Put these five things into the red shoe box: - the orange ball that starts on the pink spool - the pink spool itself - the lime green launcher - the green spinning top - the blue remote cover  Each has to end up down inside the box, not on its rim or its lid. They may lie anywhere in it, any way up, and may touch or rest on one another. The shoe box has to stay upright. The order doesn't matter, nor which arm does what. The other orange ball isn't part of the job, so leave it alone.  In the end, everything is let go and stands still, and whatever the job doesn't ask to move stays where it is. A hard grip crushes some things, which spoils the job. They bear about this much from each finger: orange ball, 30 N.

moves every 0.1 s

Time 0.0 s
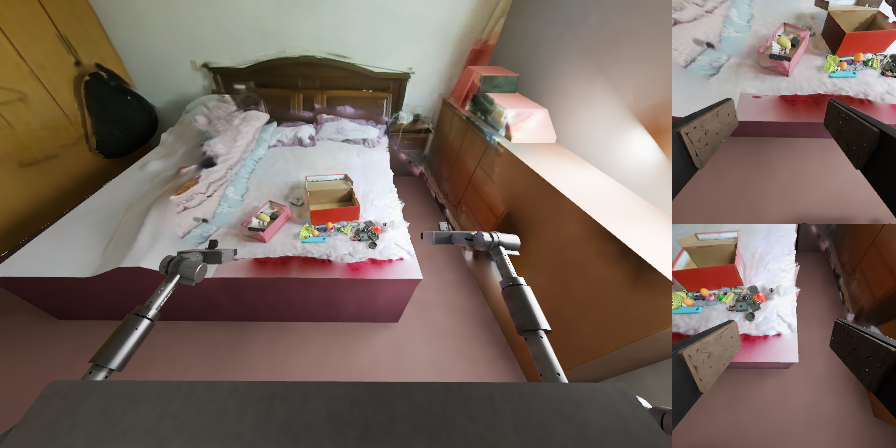C543 R598668414499569573600501501078e605627269 L389676400501569573600498501078e385628254 E500543

B505501503
L500503499 B510501507
L500503499 B515502511
B518503512
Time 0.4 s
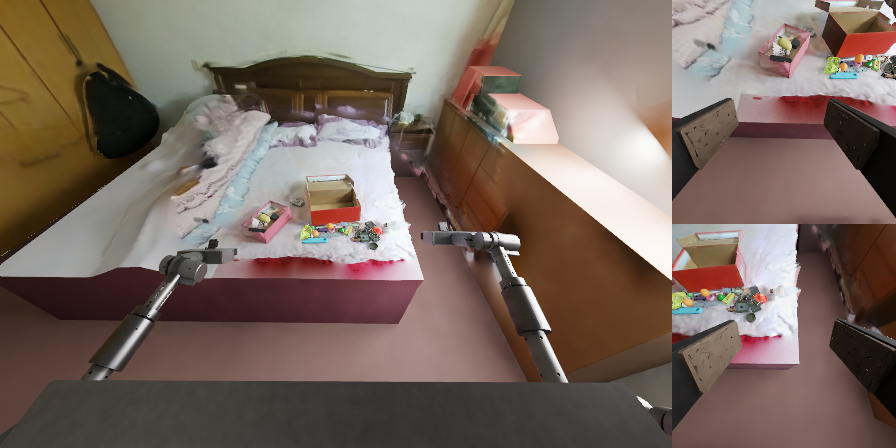C543 R597668415498569573600501501078e605627270 L389676400500569573600498501078e385628254 E500543

B518504514
B518504515
B518504515
B518504515
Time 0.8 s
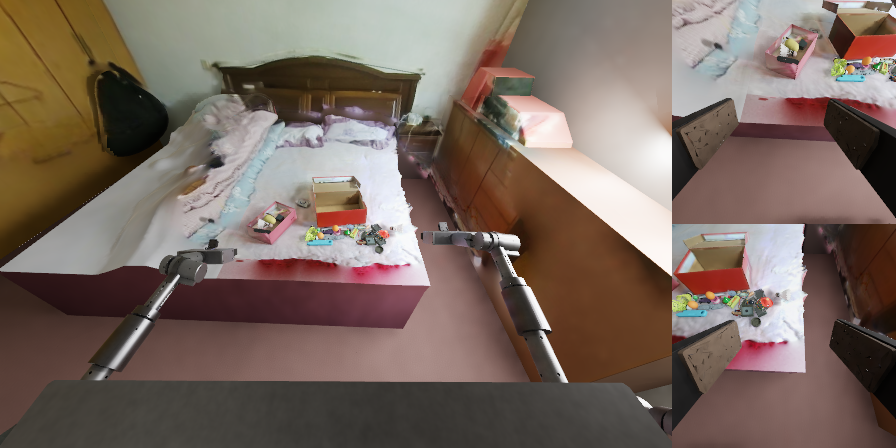C543 R598663413498569572600501502078e606622268 L389671398500569573600498501078e386623251 E500543

B519504514
B519504514
B519504514
B519503515
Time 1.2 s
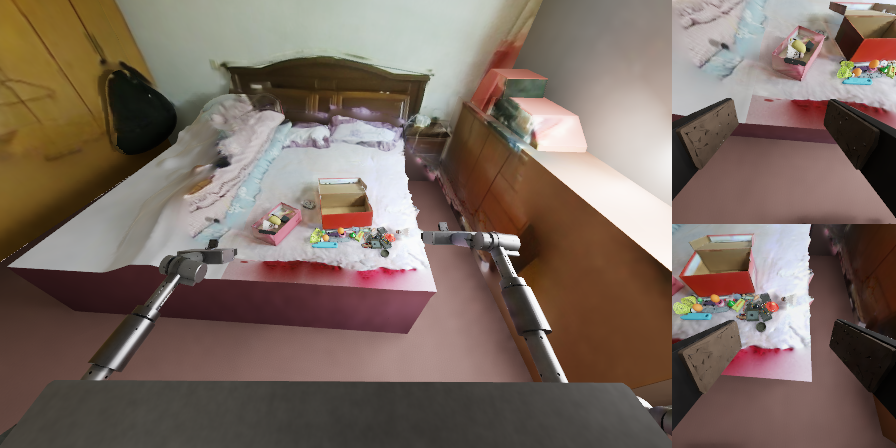C543 R597669416498569572600501503078e607628270 L389677398500569573600498502078e387629252 E500543

B518503515
B518503515
B518504515
B518504515
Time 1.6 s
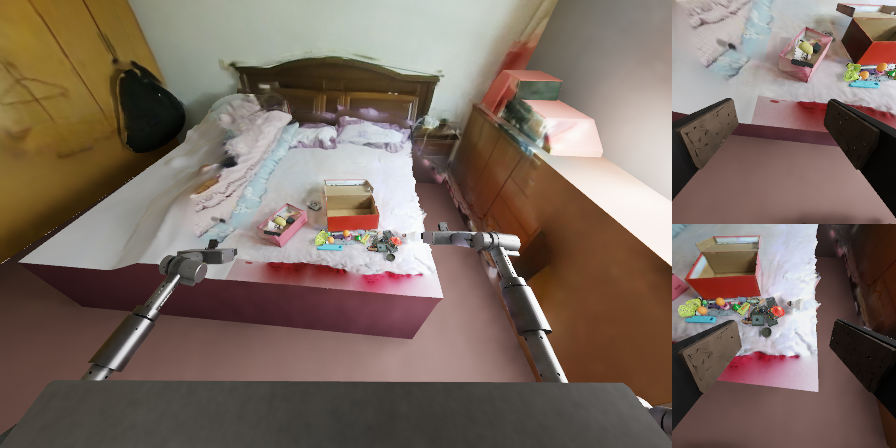C542 R600668418498569573600501501078e608627272 L392677403500569573600498501078e388628256 E500543

B519504514
B519504514
B519504515
B518504515
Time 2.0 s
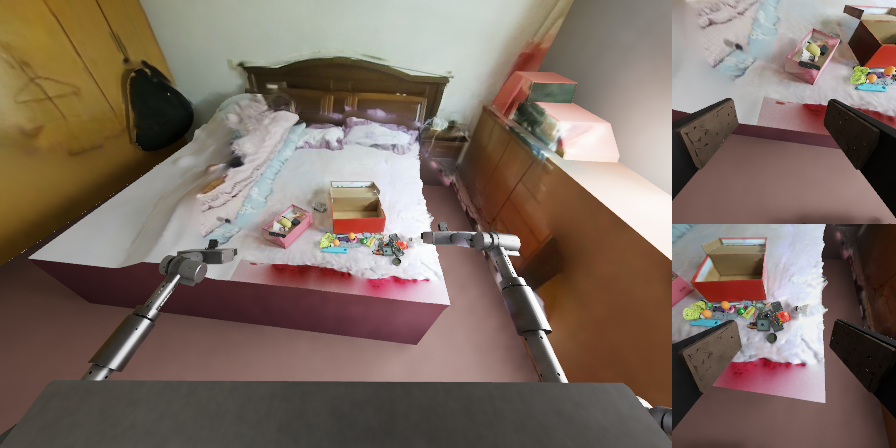C543 R597669412499569573600501501078e604628267 L388677399501569573600498500078e383629252 E500543

B518504515
B518504515
B518504514
B519503515
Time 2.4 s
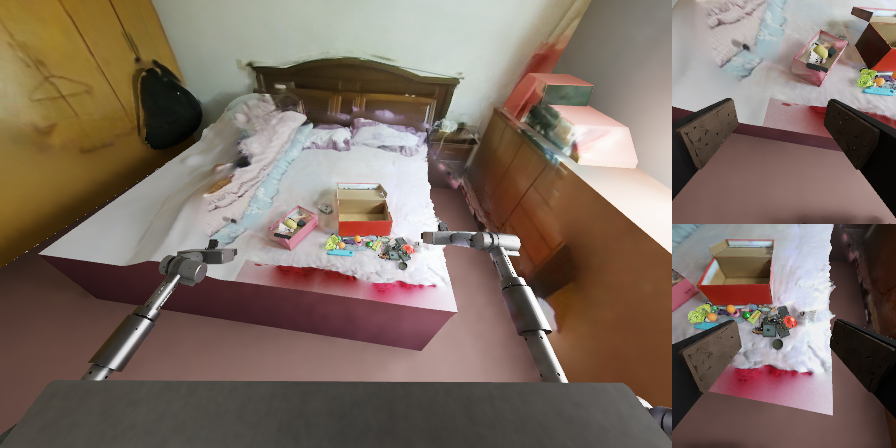C544 R601670412498569573600501502078e609629267 L392678397500569573600498501078e389630250 E500543

B519503515
B519503515
B519504515
B518504514
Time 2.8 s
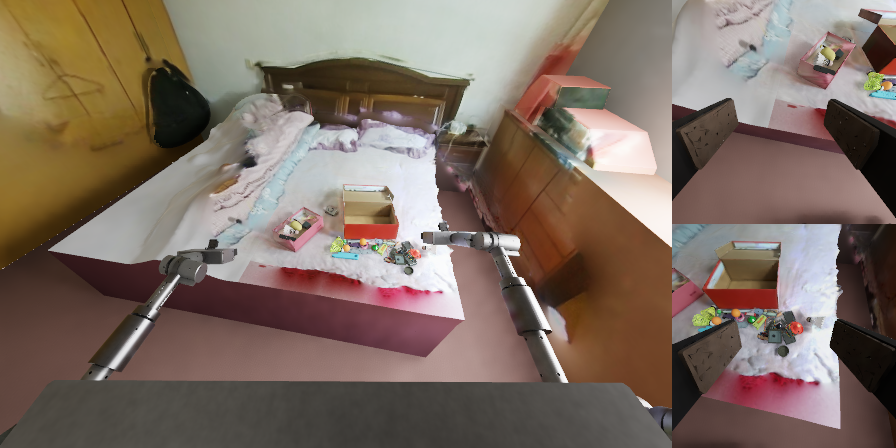C543 R595666412498569572600501502078e605624266 L387674395500569573600498502078e384626249 E500543

B518504514
B518504514
B519504515
B519504515
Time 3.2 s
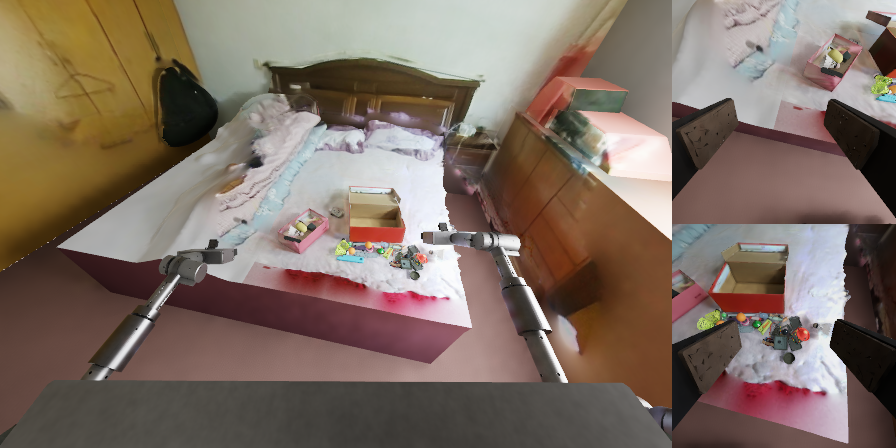C543 R597668413498569573600501501078e605627267 L389676398500569573600498501078e385628251 E500543

B519503515
B519503515
B518503515
B518504515
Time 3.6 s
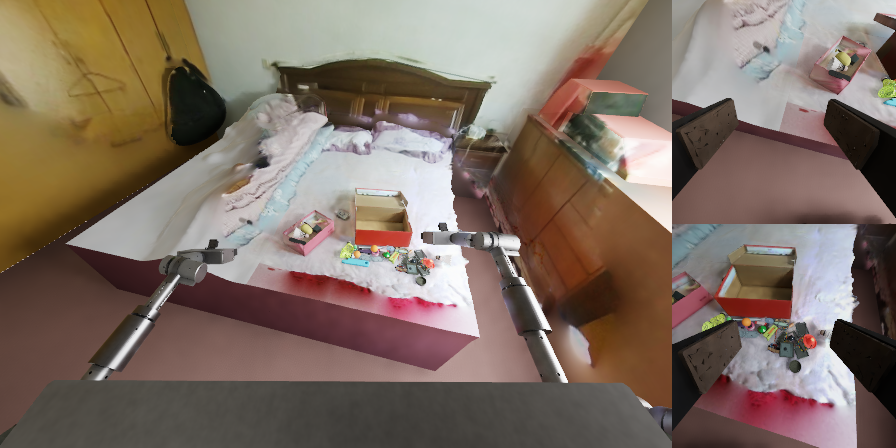C543 R599669414498569572600501502078e608627268 L391677398500569573600498501078e388629251 E500543

B518504515
B519504515
B519504514
B519503514
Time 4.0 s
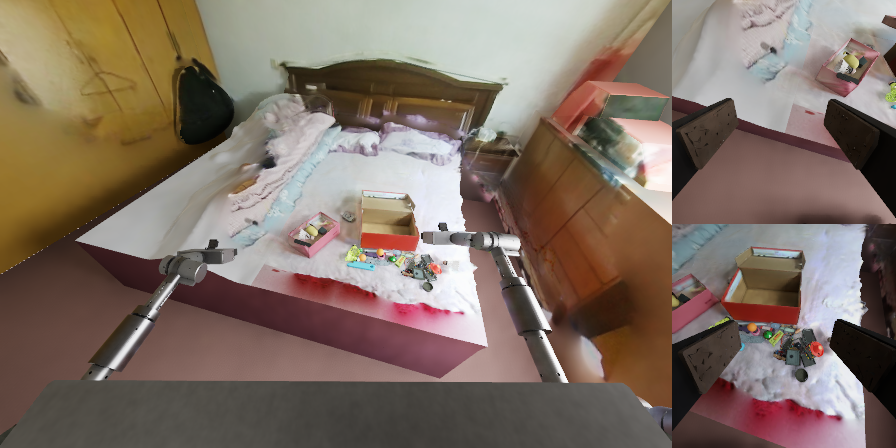C543 R598670411499569573600501501078e605629265 L389678397501569573600498500078e385630251 E500543

B519503514
B518503515
B518504515
B518504515
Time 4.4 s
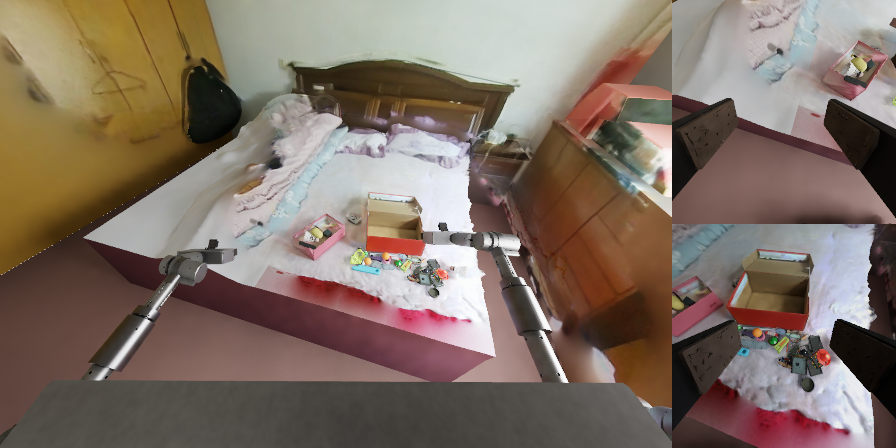C543 R598671413499569573600501501078e606630267 L390679399501569573600498500078e385631252 E500543

B519504515
B519503515
B519503515
B519503515
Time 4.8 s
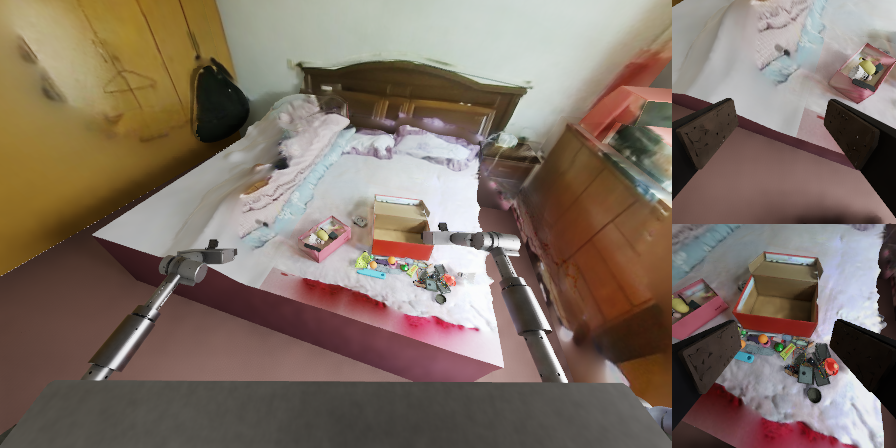C543 R596667415498569573600501501078e604626269 L387675400501569573600498501078e383627254 E500543

B519504514
B519504514
B519504514
B518503515
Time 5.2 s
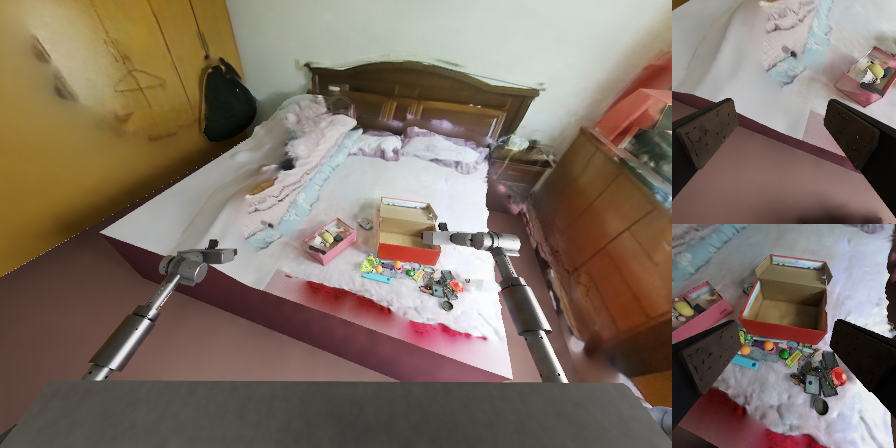C543 R600670413498569573600501501078e608629267 L392678398500569573600498501078e388630251 E500543

B518503515
B518503515
B519504515
B519504515
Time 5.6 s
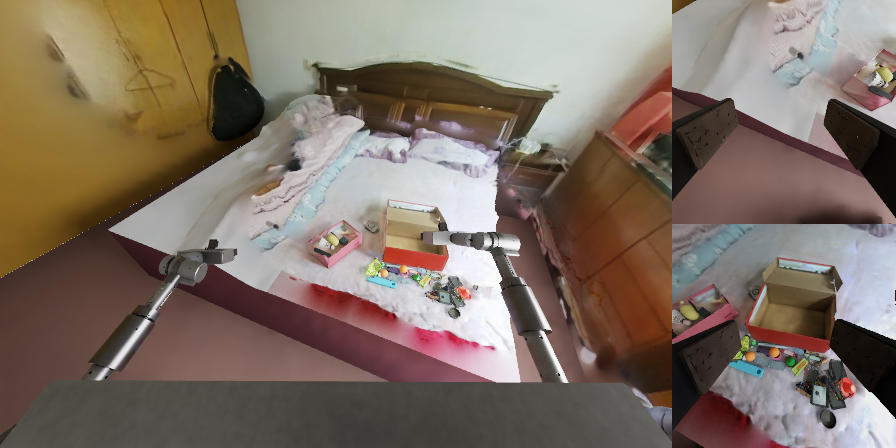C543 R599669413498569572600501502078e608628267 L391678397500569573600498501078e388630250 E500543

B519504514
B519503514
B519503514
B519503515
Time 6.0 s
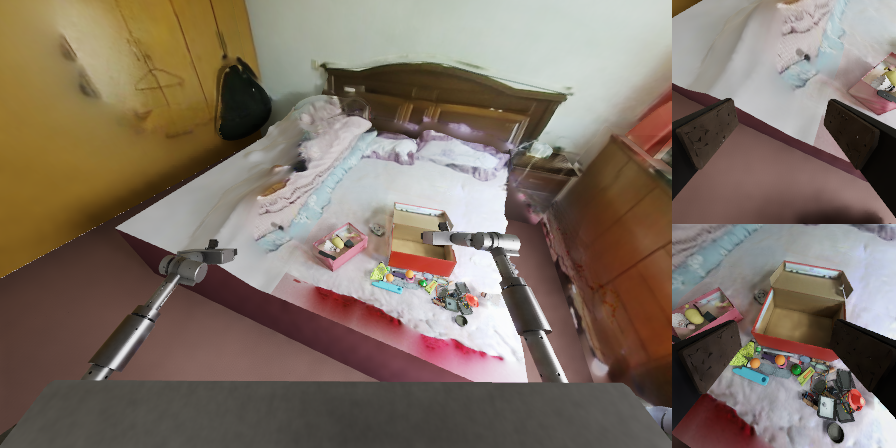C542 R598668412499569573600501501078e605627266 L389676398501569573600498500078e385628252 E500543

B519503515
B519504515
B518504515
B518504515
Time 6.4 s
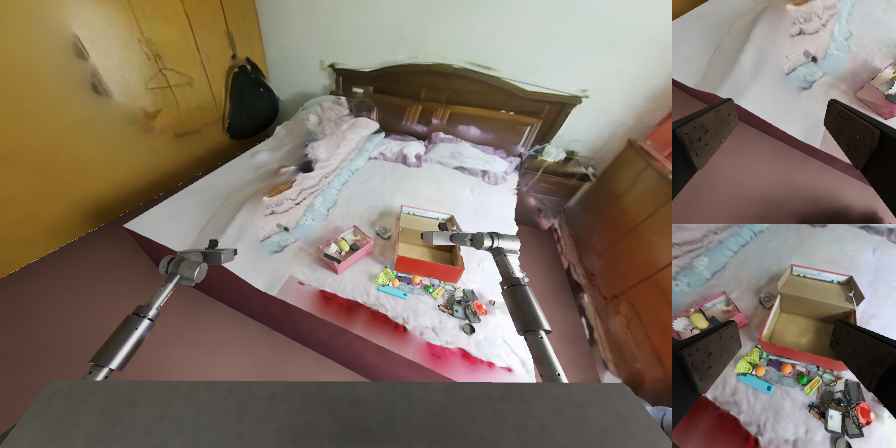C543 R599669415498569573600501502078e607628269 L390678399500569573600498501078e387629253 E500543

B518503515
B519503514
B519503514
B519503514
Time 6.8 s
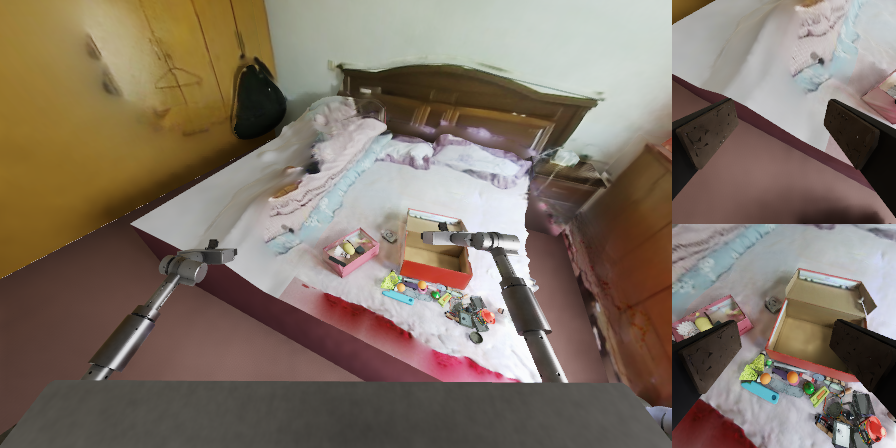C543 R600670411498569572600501503078e609629265 L391678393500569573600498502078e389630247 E500543

B519503515
B519503515
B519503515
B519504515
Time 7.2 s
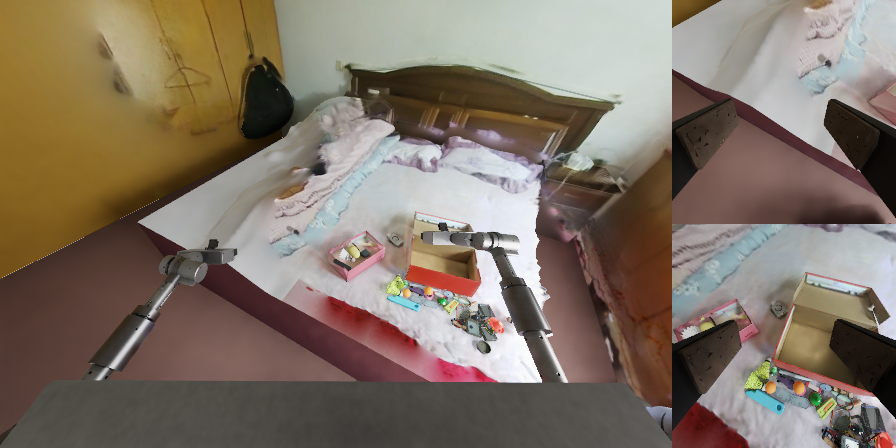C543 R600668414498569572600501502078e609627268 L392676398500569573600498501078e389628251 E500543

B519504515
B519504514
B519503515
B518503515
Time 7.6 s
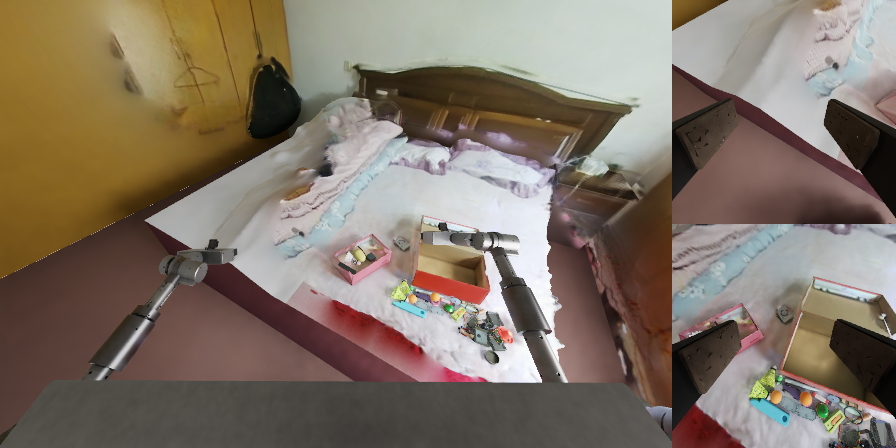C543 R599666413499569573600501501078e606624267 L390674399501569573600498500078e386626252 E500543

B518503515
B518503515
B519503514
B519503514
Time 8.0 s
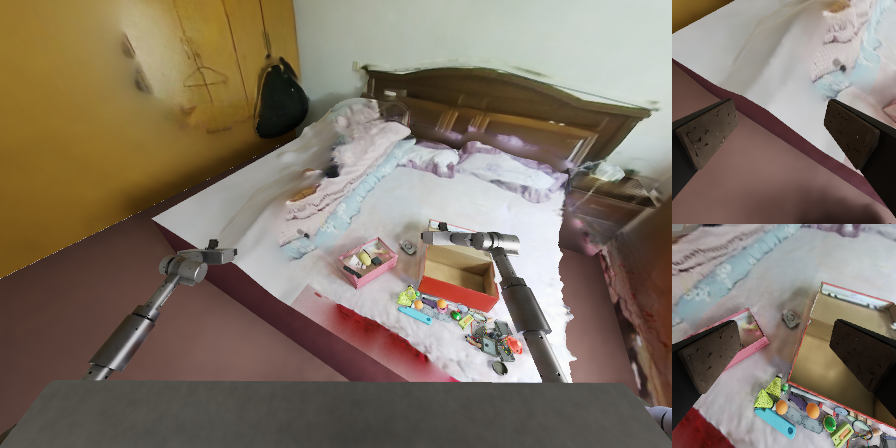C543 R598667412498569572600501502078e607626267 L390676396500569573600498502078e387628249 E500543

B519503515
B519503515
B514503511
B509502507
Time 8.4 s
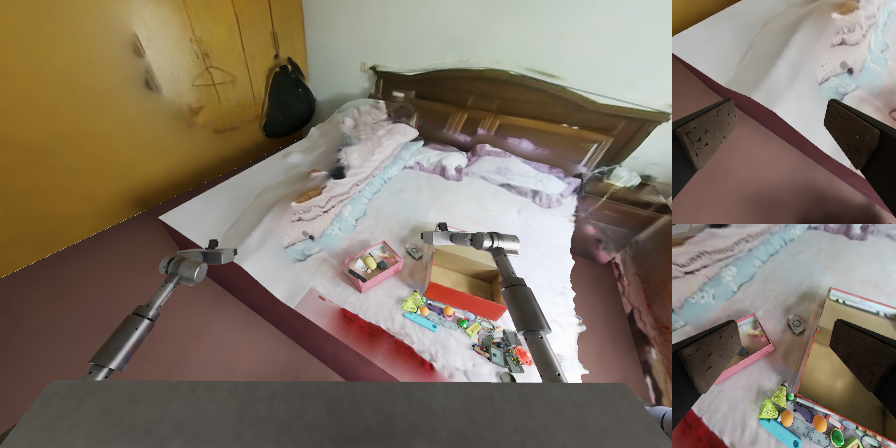C543 R598667412499569573600501501078e605626267 L389676399501569573600498500078e384627252 E500543

hold
hold
hold
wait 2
R499505498499499499500e501500500
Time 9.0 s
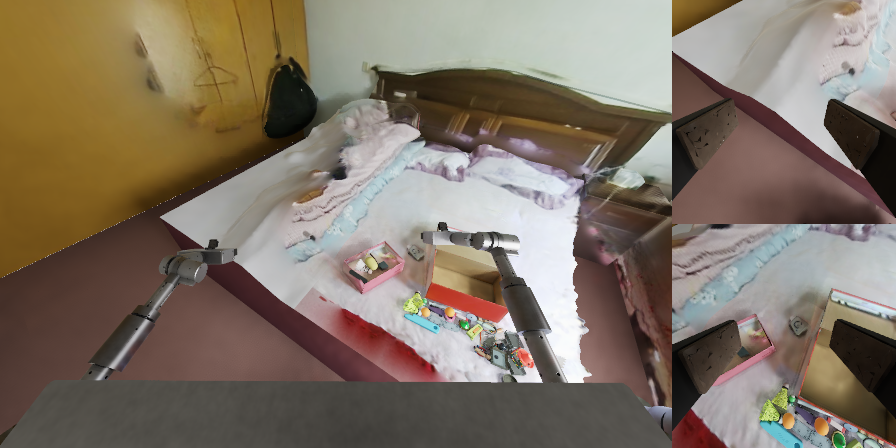C543 R598667412499569573600501501078e605626266 L390676399501569573600498500078e385627252 E500543

R495517493496495496500e502500500
R491534486492490493500e504500501
R488549478488485491500e507500501
R488560469485481489500e509499502
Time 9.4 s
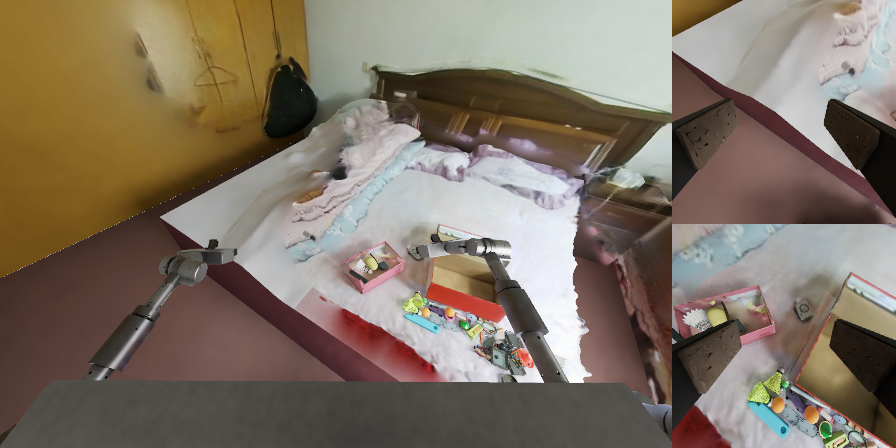C543 R594682405495579562598491520078e608625268 L390674398500569573600498501078e386626251 E500543

R491567460484478488500e510499501
R494570452483476488500e511499501
R499570445481475488500e511499502
R505567441481475489500e512498503
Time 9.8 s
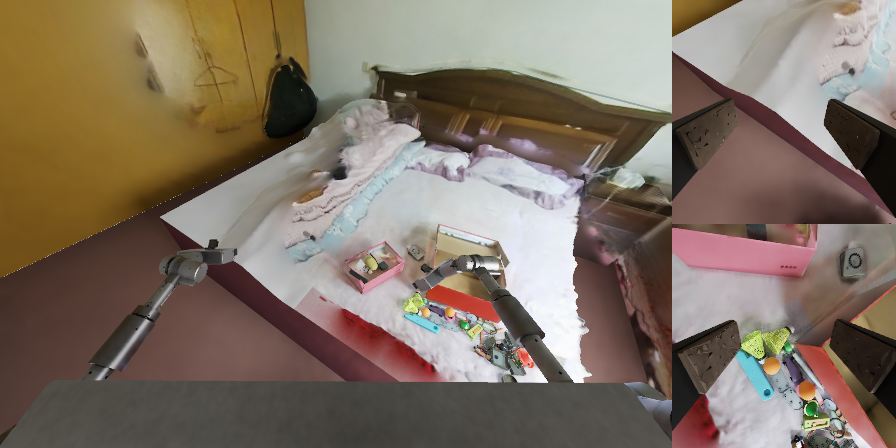C543 R592708388493591540584484552078e612624268 L390674398500569573600498501078e386626251 E500543

R510561440482475491500e512498502
R514553440483477493500e511498502
R516544444484480494500e509498501
R516534453487484496500e507499502
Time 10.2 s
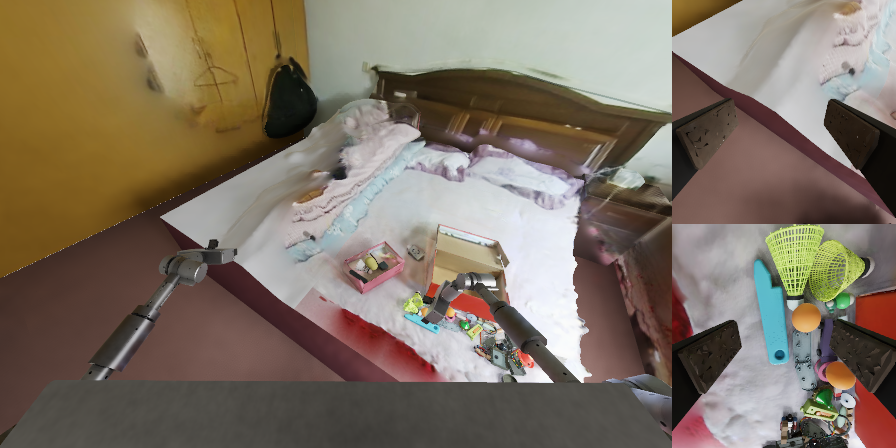C543 R598733360495599511556494582078e617623269 L390674398500569573600498501078e386626252 E500543

R513524465490488498500e506499501
R508513479494493499500e504499501
R503504492e502500500
R500501499
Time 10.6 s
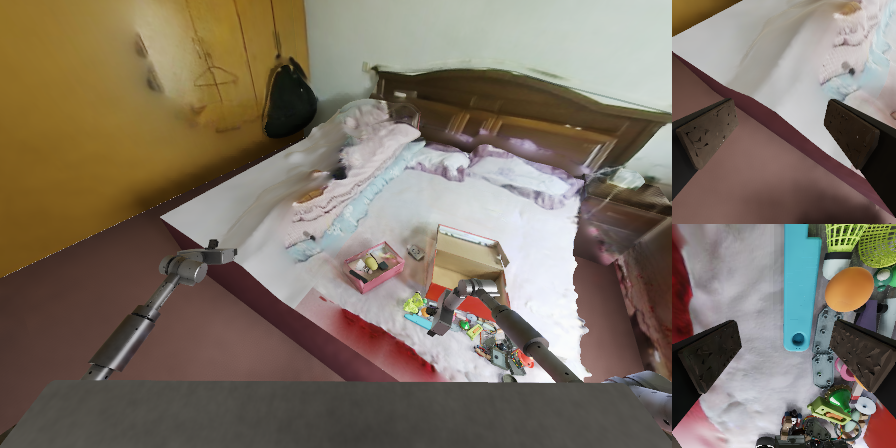C543 R601738353496600503549500587078e618623270 L390674398500569573600498501078e386626252 E500543

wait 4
R501509500
R501519499500501499500
R501522499
R501521501
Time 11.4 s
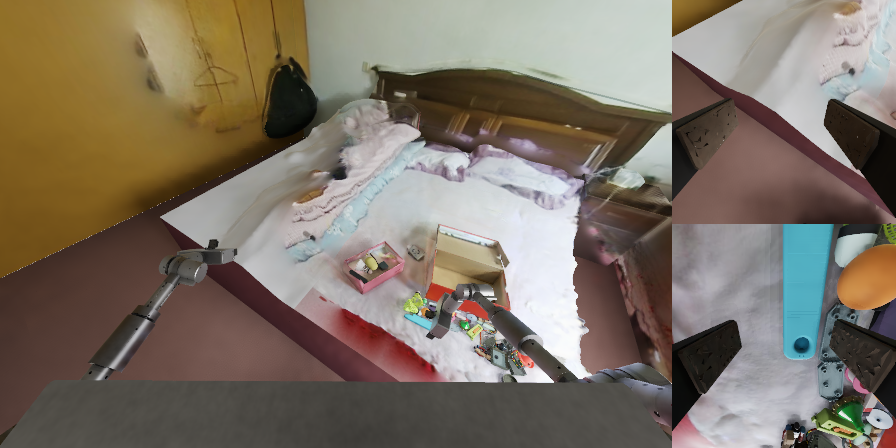C543 R602745352497600502549500587078e616623272 L390674398500569573600498501078e386626251 E500543

R500512501501501500464
R499503501501501500464
R500500500500500500481
R500500500500500500495
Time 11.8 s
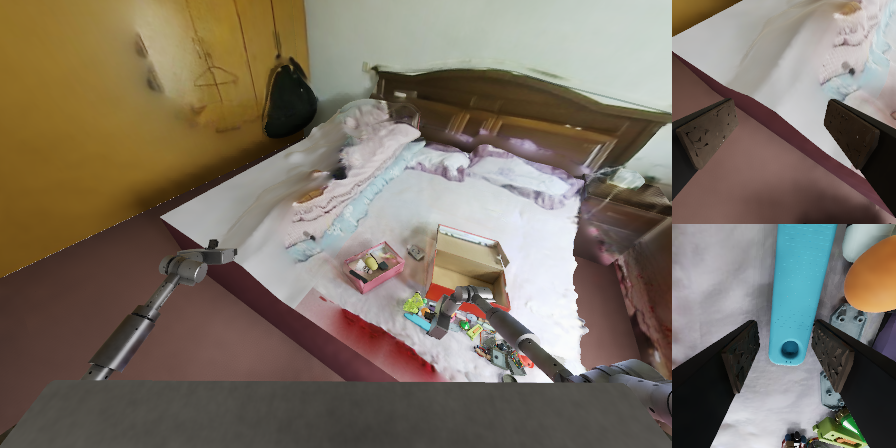C543 R602747352497600503550499587045e616623274 L390674398500569573600498501078e386626251 E500543

hold
hold
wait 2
R500503500500500500494
R500507500500500500494
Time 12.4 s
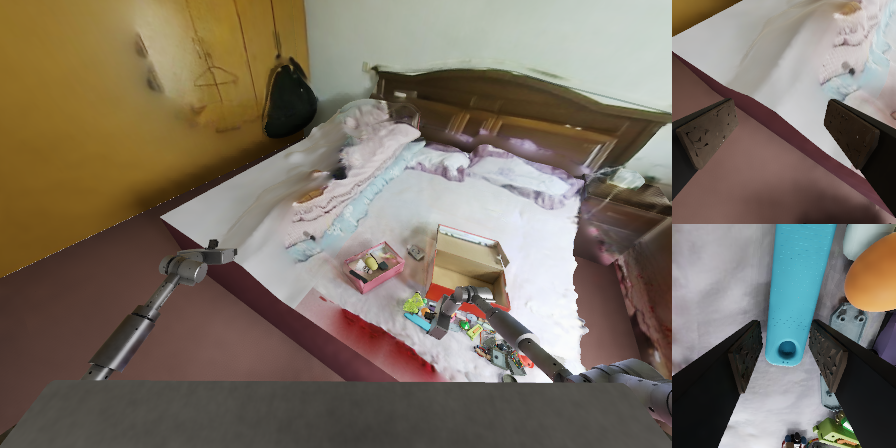C543 R602747353497600503550499587040e615623274 L390674398500569573600498501078e386626251 E500543

R500505500500500500480
R499501500500500500481
R499500500500500500492
R500500500500500500495
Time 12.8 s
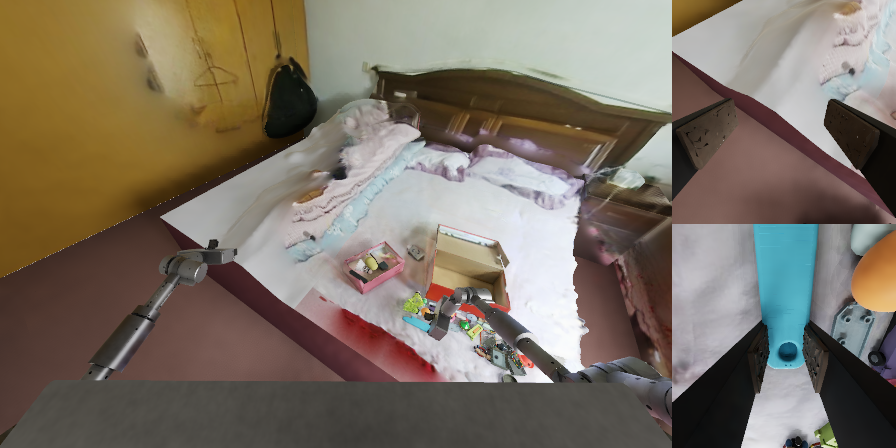C543 R602749352497600503550499587025e615623273 L390674398500569573600498501078e386626251 E500543

R500500500500500500495
R500500500500500500495
R501478501505498498505
R502456502510497496500
R511453505511496495500
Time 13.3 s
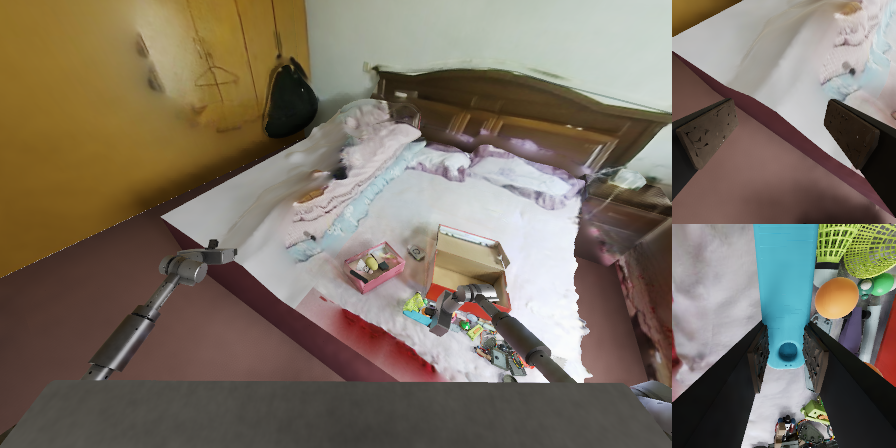C543 R602736355500599513547489588025e619624264 L390674398500569573600498501078e386626252 E500543

R519457510510497495500
R528462520508498496500
R533468525506498497500
R535470528505498497500
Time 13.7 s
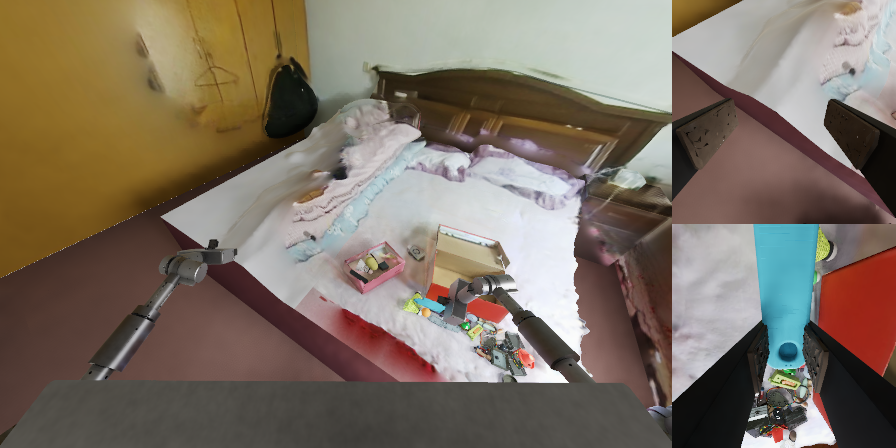C543 R613721363504597524543476587025e627622259 L390674398500569573600498501078e386626252 E500543

R535471529505498497500
R535472528506499497500
R535471529506499498500
R535471529505498498500
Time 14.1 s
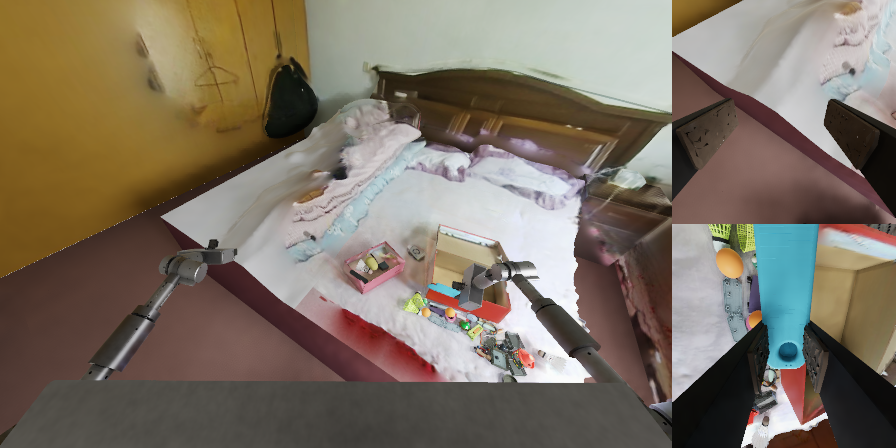C543 R628710374507595531540469586025e634619262 L390674398500569573600498501078e386626252 E500543

R535471529505499497500
R534471530506499497500
R535471529506498498500
R521483517503499499500
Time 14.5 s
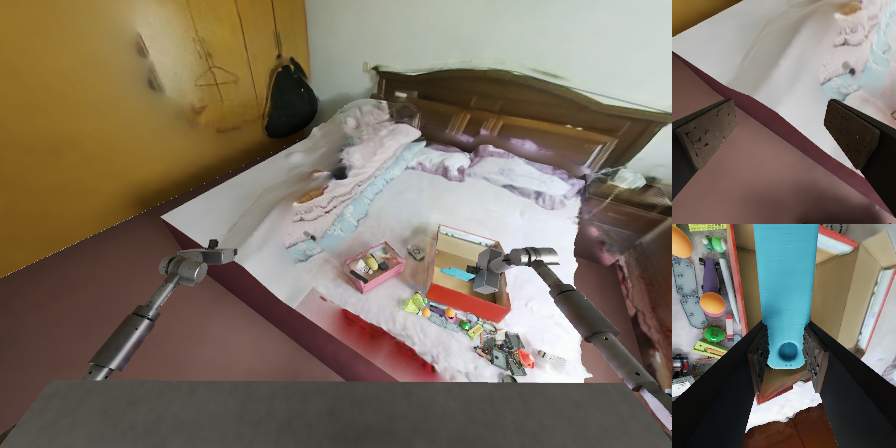C543 R640699385509592538537461585025e640616266 L390674398500569573600498501078e386626252 E500543

R506495505
hold
hold
hold
R508512505
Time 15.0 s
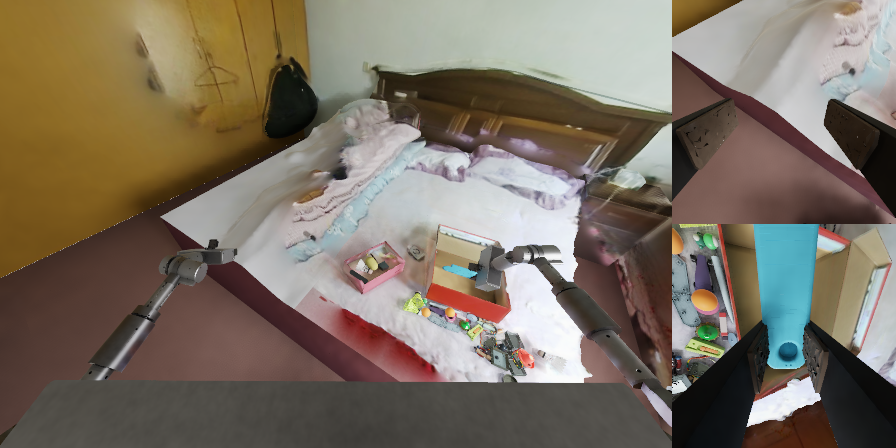C543 R643698387510592539536460584025e641615268 L390674398500569573600498501078e386626251 E500543

R515524511
R517527514
R509514510
R509515509
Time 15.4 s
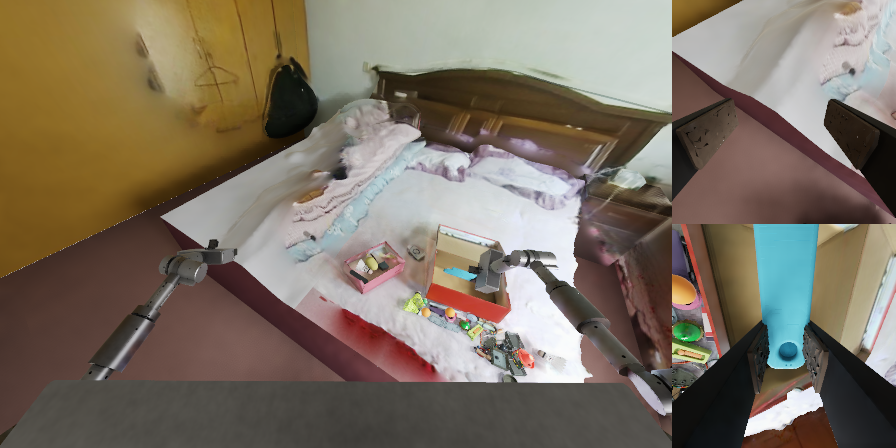C543 R648708391510592539537461584025e639614274 L390674398500569573600498501078e386626252 E500543

R514524512
R517527514
R509514510
R509514510
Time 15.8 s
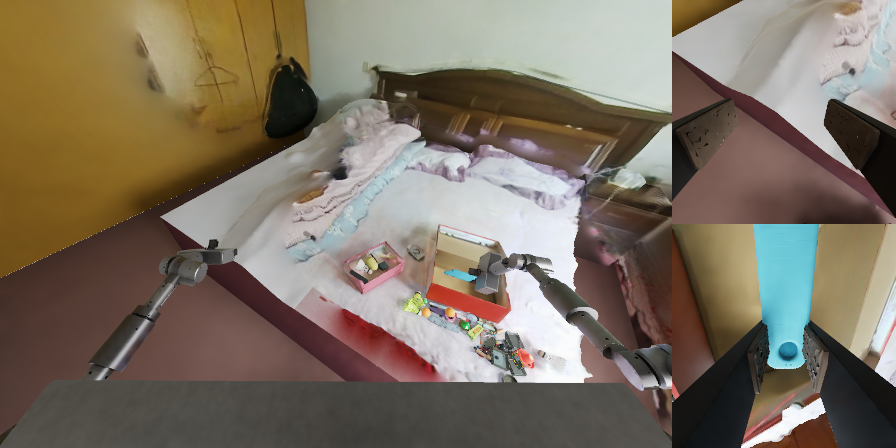C543 R653716395510592538536461585025e637613281 L390674398500569573600498501078e386626251 E500543

R514523513
R517527514
R509514511
R508513511
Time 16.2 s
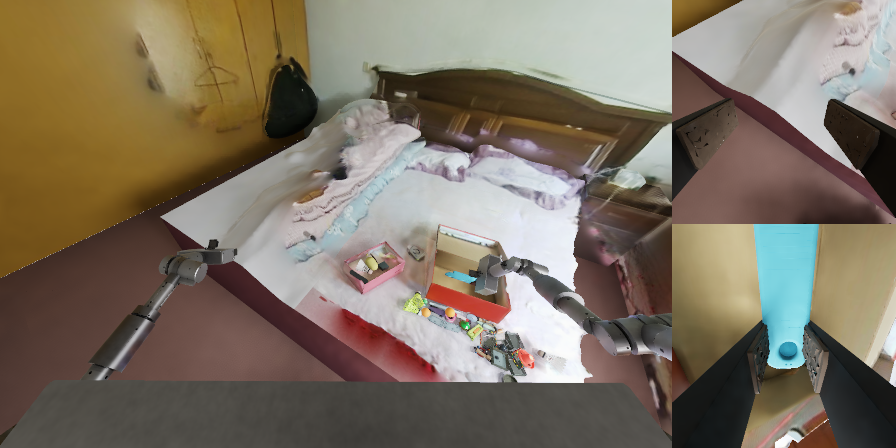C543 R659726399510592538536461585025e633608295 L390674398500569573600498501078e386627251 E500543

R514522513
R509513510
R506511512
R509516508501501499500
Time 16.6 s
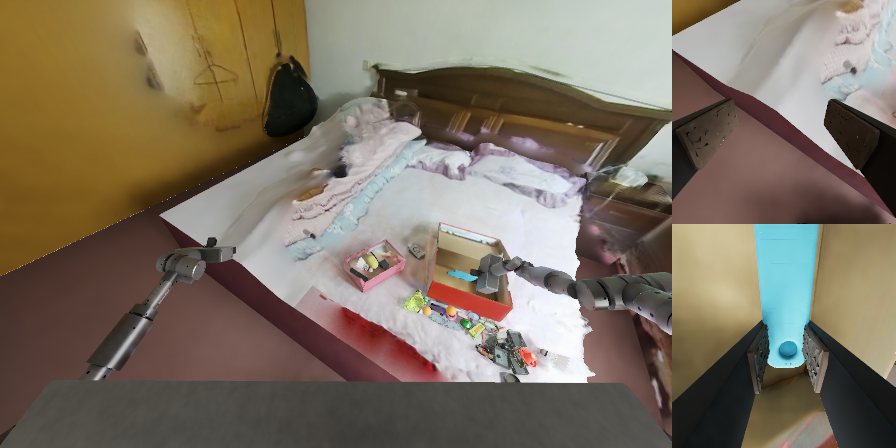C543 R664728397510592539537460584025e630598304 L390671395501569572600499501078e385627249 E500543

R507510508500502500500
R506510508 L500498500
R505507505 L500495500
R505509504 L500494500
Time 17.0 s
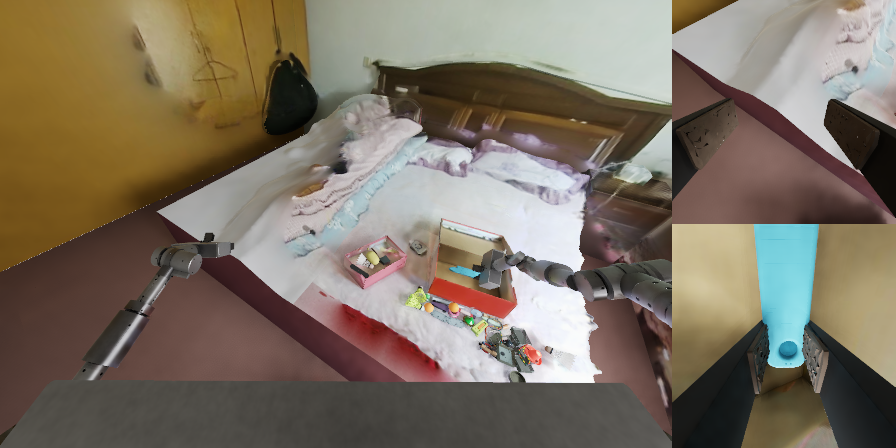C543 R665726407511592539536460584025e629597314 L388666398500569572600499502078e384628253 E500543

R506509505 L500493499
R506510504 L500494500
R504508504 L500494500
R503506503 L500494500
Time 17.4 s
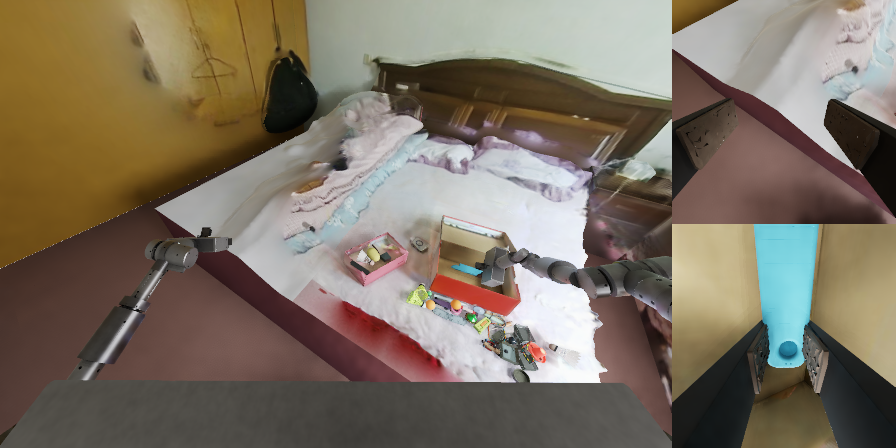C543 R668727404511592539537460584025e631599311 L390665396500569572600499501078e384631252 E500543

R503505503 L500493500
R503504502 L500493499
R503504502 L500495499
R503504502 L500496500
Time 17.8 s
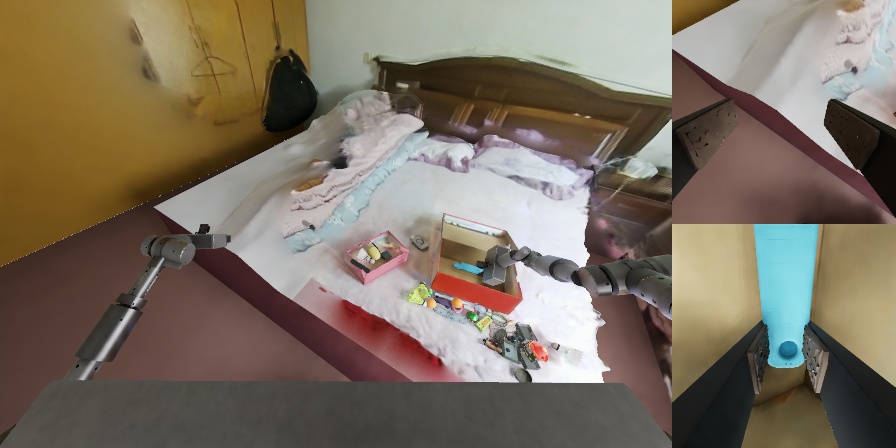C543 R667719406511592539537460584025e629592312 L387654397500569572600499501078e382625254 E500543

R502504502 L500496500
R501503501500500500519 L500496500
R501501501500500500519 L500497500
R500500500500500500507 L500497500
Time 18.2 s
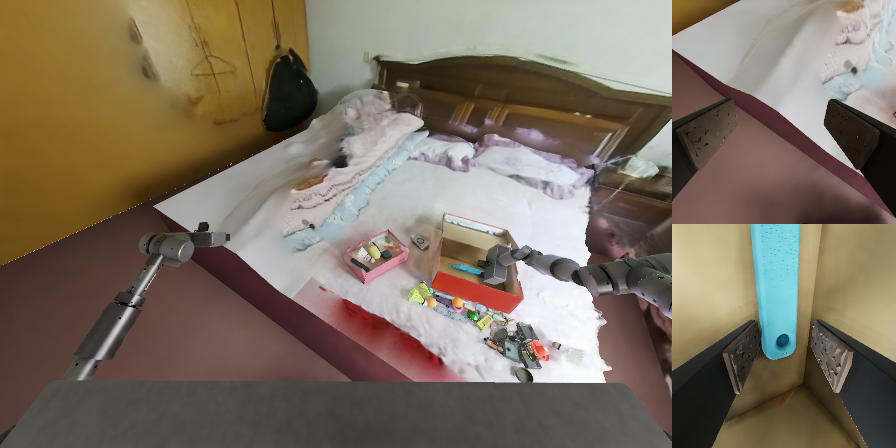C543 R668718407511591539537460584044e630592313 L387652397500569572600499501078e381625254 E500543

L500498500
hold
hold
hold
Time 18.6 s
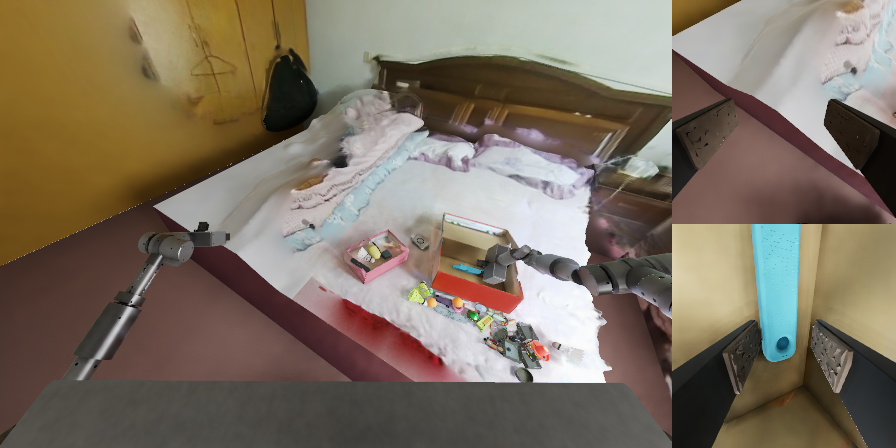C543 R668718407511592539537460584044e630592313 L387652397500569572600499501078e381625255 E500543

hold
hold
hold
hold
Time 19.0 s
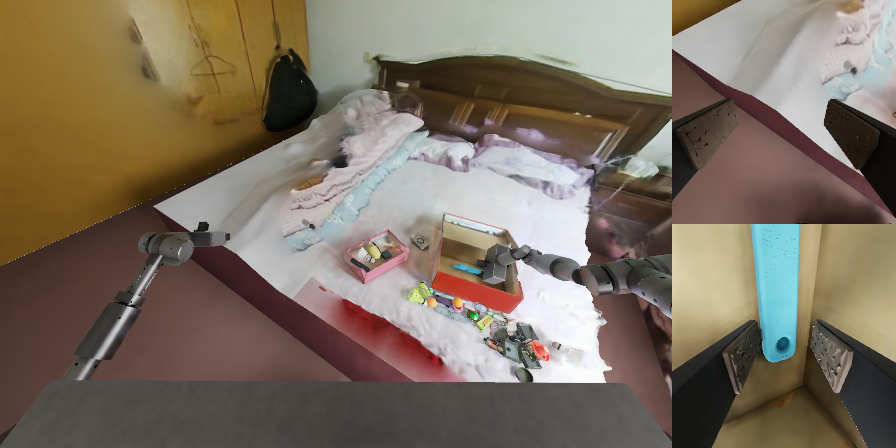C543 R667718407510592539537460584044e630592313 L387652397500569572600499501078e381625255 E500543

hold
R500500500e501502498
R498499501e503505495
R496498502500499501500e505509490
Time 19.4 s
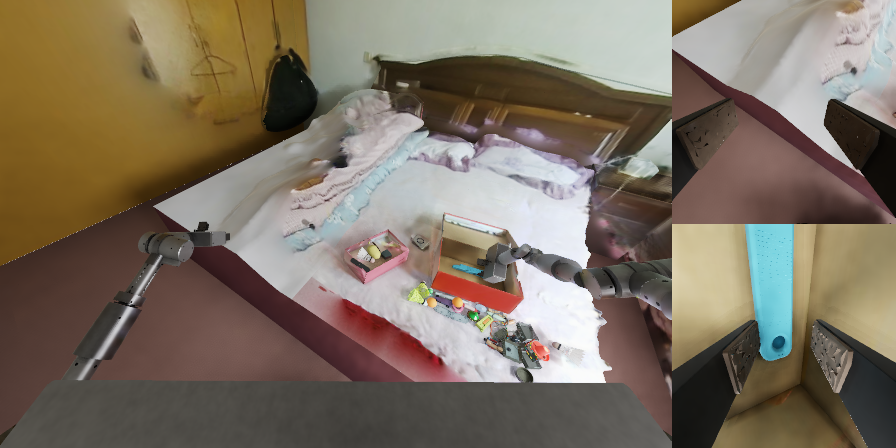C543 R668717408511591539537460584044e630593311 L387652397500569572600499501078e381625255 E500543

R496496501501498502500e507512485
R494494500e510515479
R495492496500499501500e510517475
R495490493e510517473
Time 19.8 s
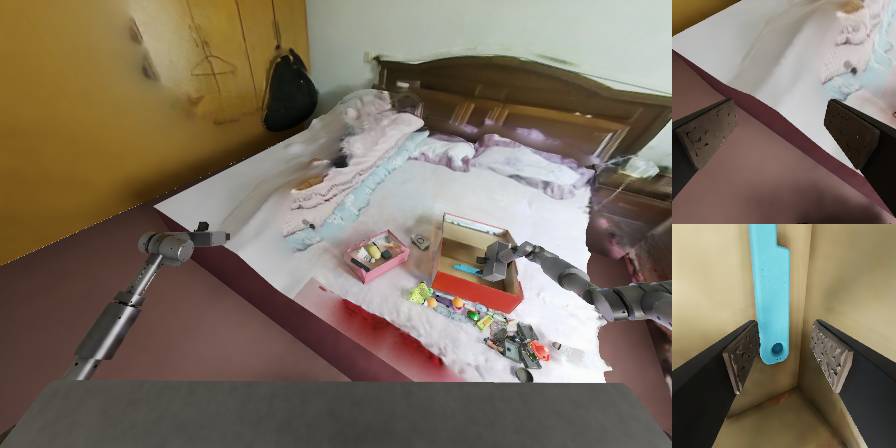C543 R665713408507591540536460584044e634599302 L387652397500569572600499501078e381625255 E500543

R496488489e510517470
R497487486e510516469
R499485484e509514470
R500484483499501499500e508512471
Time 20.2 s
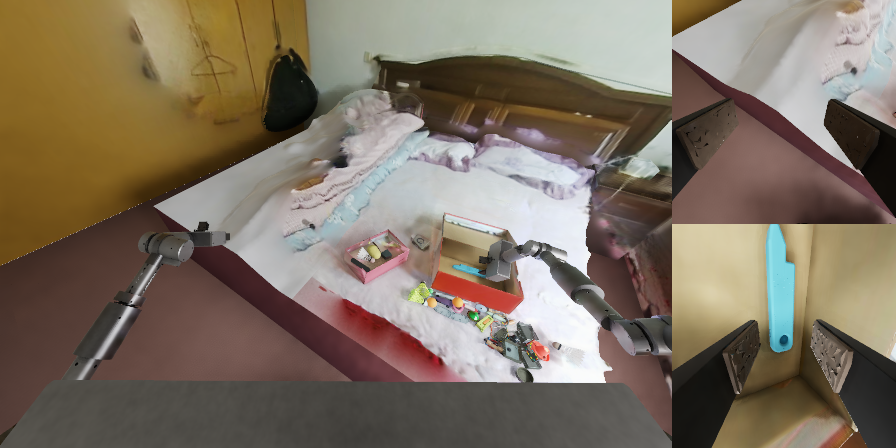C543 R663707403507591540536460584044e638605289 L387652397500569572600499501078e381625255 E500543

R501485483499501498500e507510474
R501486485500501497500e506508477
R502489487e504506482
R502494492e502503490
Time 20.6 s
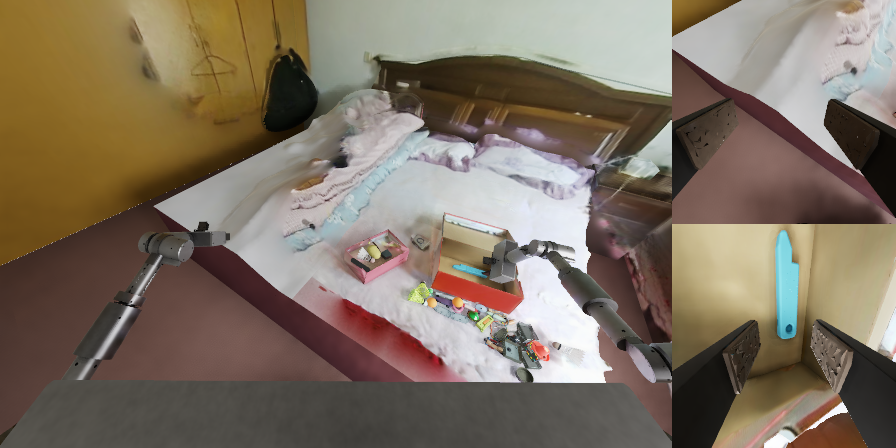C543 R663702398510591540536459584044e640608281 L387652397500569572600499501078e381625255 E500543

R502498497e501501497
hold
hold
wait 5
R499492497501508502500
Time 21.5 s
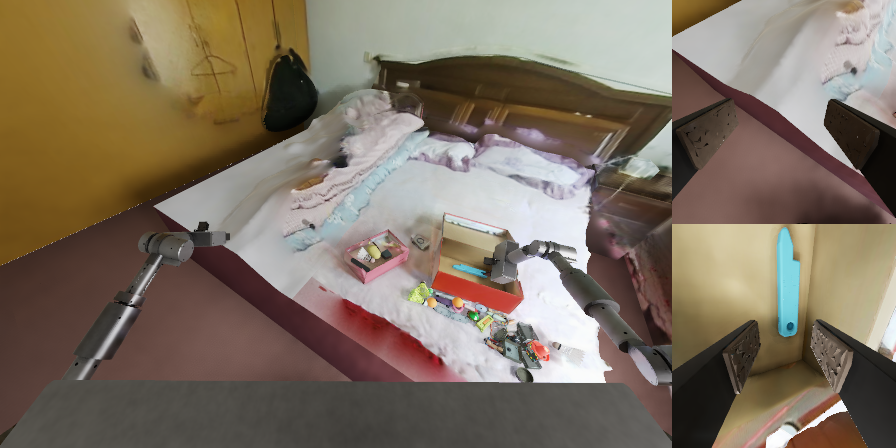C543 R663701397510591540536459584044e641609280 L387652397500569572600499501078e381625255 E500543

R497483494502515505500
R495481492502516506500
R494483491502517506500
R492484491502517506514
